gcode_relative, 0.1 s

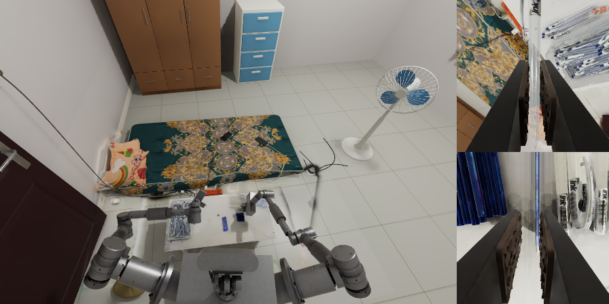R 502 -128 28, 2 26 -96, 100 -5 1, 12. L 439 205 306, 46 12 -88, -80 49 -35, 7. Camera -87 4 1498, 62 1 -79, 3 -100 1

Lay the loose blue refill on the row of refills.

T1 G91 G1 X0.4 Y0.8 Z-1.8 A0.0 B0.0 C0.0 S11.4
T2 G91 G1 X0.0 Y0.0 Z0.0 A0.0 B0.0 C0.0 S3.8
